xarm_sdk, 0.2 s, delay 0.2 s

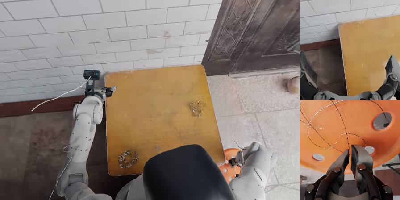R 193 -495 -231, -1 0 -100, 20 98 0, 2. L 560 251 358, 81 -11 -58, -14 -99 0, 126. Camera 45 56 1300, 40 -3 -91, -10 -99 -2
right.set_servo_cartesian([192.5, -495.4, -231.2, -179.8, -0.4, 168.3])
right.set_gripper_position(11)
left.set_servo_cartesian([559.9, 250.9, 357.8, 179.9, -54.5, -7.8])
left.set_gripper_position(849)

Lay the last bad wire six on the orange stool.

right.set_servo_cartesian([193.9, -494.7, -231.2, -179.8, -0.3, 168.2])
right.set_gripper_position(105)
left.set_gripper_position(850)
